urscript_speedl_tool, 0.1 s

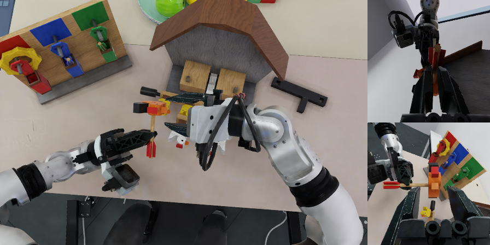R -20 554 153, -91 36 21, 6 -40 91, 37. L -59 603 125, 85 -50 18, 42 84 34, 6. Camera 820, 0 97 24, 100 0 0

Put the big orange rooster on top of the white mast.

speedl(in_tool([-0.008, 0.003, 0.026, 0.01, -0.03, 0.02]), a=5) # right
rq_move(138) # right
speedl(in_tool([0.000, 0.000, 0.000, 0.00, 0.00, 0.00]), a=5) # left
rq_move(255) # left
